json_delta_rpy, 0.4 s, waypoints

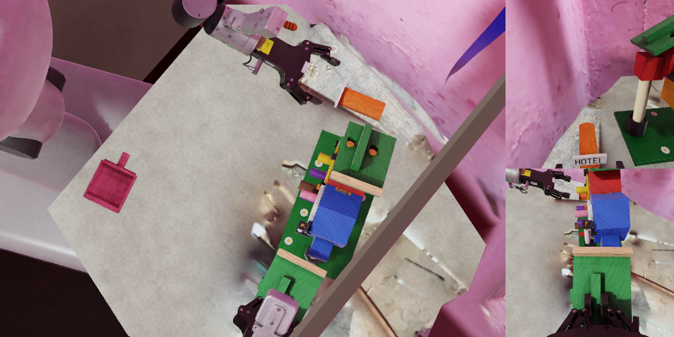R 489 -184 192, 11 72 -68, 99 -16 -1, 12. L 461 204 45, 93 -13 -34, -14 -99 -2, 68. Camera 459 -202 1343, -5 17 -98, 96 29 0

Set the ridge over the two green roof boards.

{"right": {"position": {"x": 35.4, "y": 74.7, "z": 32.7}, "rotation": {"roll": 10.0, "pitch": -2.4, "yaw": 4.0}, "grip": 0.00}, "left": {"position": {"x": -0.1, "y": 0.0, "z": -0.2}}}
